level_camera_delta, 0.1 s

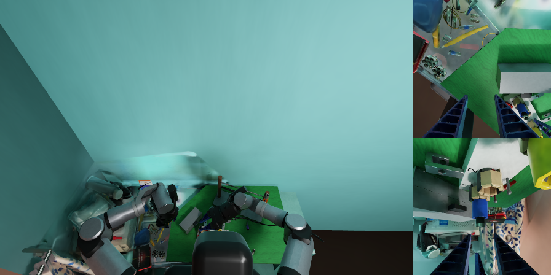R -45 1095 415, -74 64 -18, 24 -1 -97, 33. L -206 1045 409, -3 100 2, 65 0 76, 39. Camera 1267, -1 71 71, 100 2 0

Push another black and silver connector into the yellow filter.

R520481492506496493501 L500500500500500500501
